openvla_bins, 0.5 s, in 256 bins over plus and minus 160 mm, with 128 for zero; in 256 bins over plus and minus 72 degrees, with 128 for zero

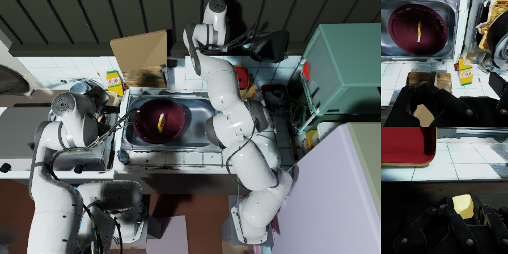R 86 -422 1229, -5 12 99, -100 -2 -5, 37. L -367 -71 1018, 0 -2 100, -100 -2 0, 89. Camera 1369, -1 -48 -88

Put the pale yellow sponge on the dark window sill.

128 128 129 127 128 128 1 128 128 128 128 128 128 255
